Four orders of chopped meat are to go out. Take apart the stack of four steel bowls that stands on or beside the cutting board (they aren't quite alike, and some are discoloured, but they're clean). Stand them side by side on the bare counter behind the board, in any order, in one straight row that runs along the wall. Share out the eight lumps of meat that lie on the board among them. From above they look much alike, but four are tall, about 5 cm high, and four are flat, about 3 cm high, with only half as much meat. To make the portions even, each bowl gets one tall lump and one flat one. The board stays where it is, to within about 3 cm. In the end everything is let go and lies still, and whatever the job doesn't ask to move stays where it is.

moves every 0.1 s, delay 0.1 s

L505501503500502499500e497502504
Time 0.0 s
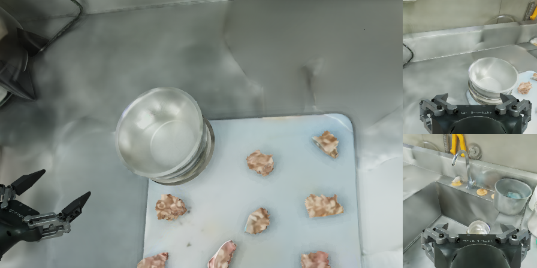C563 R652659268470558575593499538102e618632146 L390662296538559572589496455102e381629156

L518505509500506497500e490508514
L535509518500512495500e482515528
L551510524499518494500e474518543
L562510525498523494500e470517557
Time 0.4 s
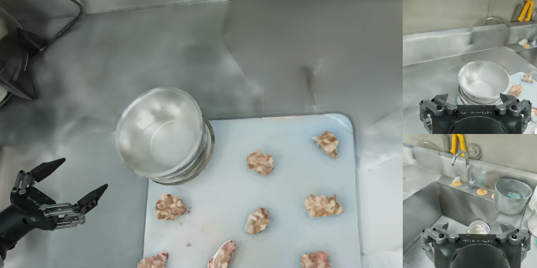C563 R652659268470558575593499538102e618632146 L401664301550556566583492444102e376632164

L567510523497526496500e469513567
L565509518496528500500e471504574
L558508513495528504500e474491578
L544508508494526509500e478478576
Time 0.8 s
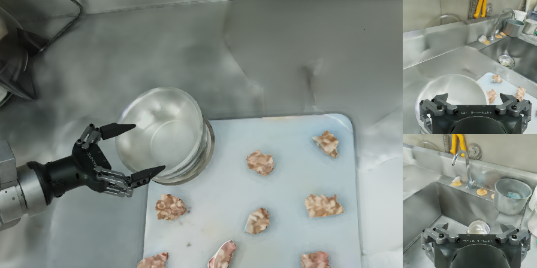C563 R652659268470558575593499538102e618632146 L429667309572558539555486418102e364635191

L526508504494524513500e484467569
L508506502494520516500e490458560
L491504502494515518500e494452548
L481501502494510518500e498453536
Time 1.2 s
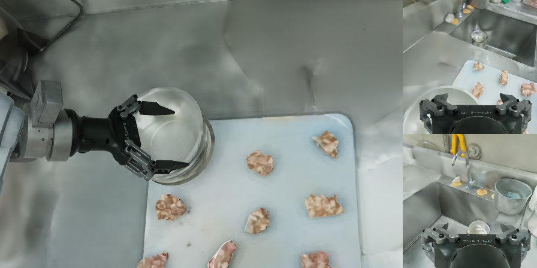C563 R652659268470558575593499538102e618632146 L438670310567574509528487405102e358621218

L475498502495506516500e501458524
L477497502497504512500e502469515
L485497502499501507500e502481507
L492499501499500503500e501491502
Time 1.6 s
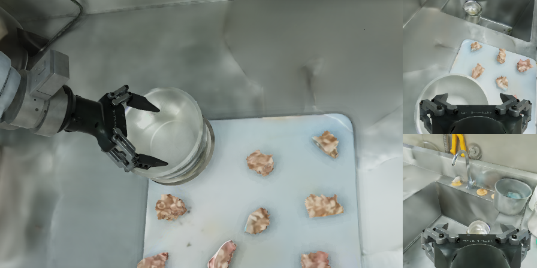C563 R652659268470558575593499538102e618632146 L430669311551586500522486403102e358606228

L497501500
hold
hold
hold
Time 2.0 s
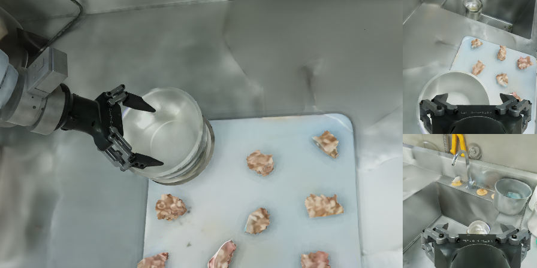C563 R652659268470558575593499538102e618632146 L429669311550587499522486404102e358604229

L501500500501501502500e500497501
L505501501504505506500e502485504
L509502500508511511500e504468507
L509503497511515515500e508454505
L504503493513516518500e512443499
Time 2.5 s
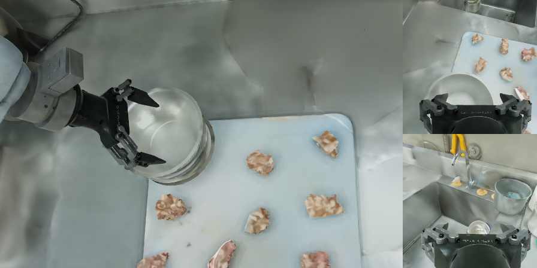C563 R652659268470558575593499538102e618632146 L430669313540592502514497401102e360595230

L497503487513516519500e517436490
L490503480512514518500e521434479
L482502474510510516500e525437468
L478501470509506513500e528444459
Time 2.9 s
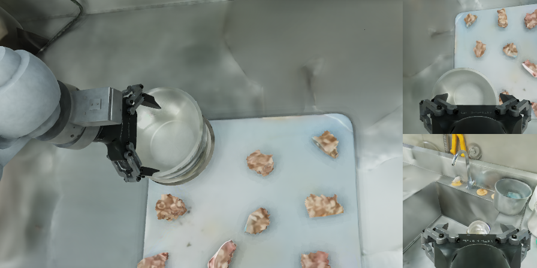C563 R652659268470558575593499538102e618632146 L427669309516597516492517402102e367570225

L478500470508503509500e528454455
L482500470506500506500e526465457
L487500475505499503500e521477465
L494501483503499501500e513488478
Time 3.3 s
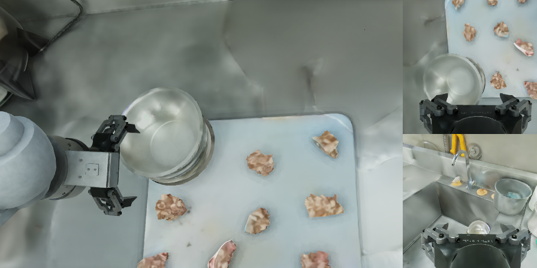C563 R652659268470558575593499538102e618632146 L418668299505596527486528405102e378552209

L498502492e505496492
L501502497
hold
hold
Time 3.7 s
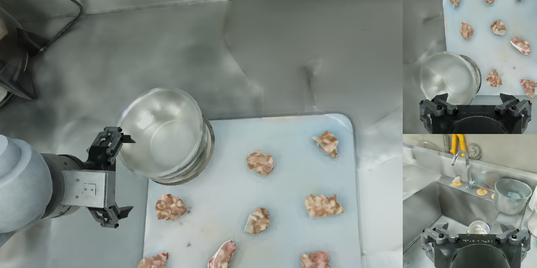C563 R652659268470558575593499538102e618632146 L417668296504596529487529405102e380549205

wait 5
L500507502500500500460
L501514505500500500460
L502518505499500500460
L502517506500500500460
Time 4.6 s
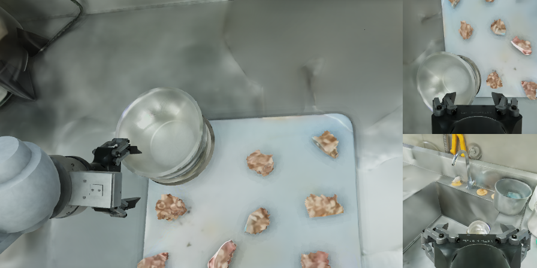C563 R652659268470558575593499538102e618632146 L418672297504596528487529405067e379550208

L502516508500500500467
L502517508500500500480
L501516508501500500493
L501515507
